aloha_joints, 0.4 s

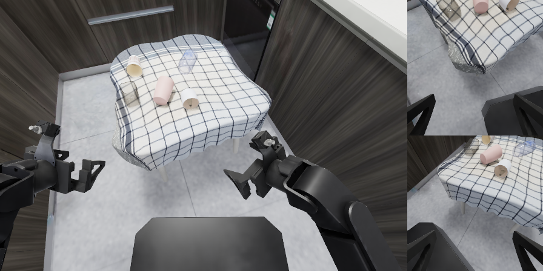R joints 14 16 15 -126 -19 22 54, 391 -71 198, 58 58 -58, 71 -71 0, 99. L joints -25 -28 19 125 38 -13 -65, 390 319 200, 63 -17 -76, -26 -97 1, 99. Torso joints 160. Base. Camera 218 26 615, 50 -1 -87, -1 -100 0
[-0.429, -0.489, 0.337, 2.182, 0.658, -0.220, -1.130, 0.99, 0.253, 0.285, 0.258, -2.197, -0.332, 0.380, 0.934, 0.99, 0.160, 0.000, 0.000, 0.000]

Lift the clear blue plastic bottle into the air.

[-0.429, -0.489, 0.337, 2.182, 0.658, -0.220, -1.130, 0.99, 0.253, 0.285, 0.258, -2.197, -0.332, 0.380, 0.934, 0.99, 0.160, 0.019, -0.005, -0.005]
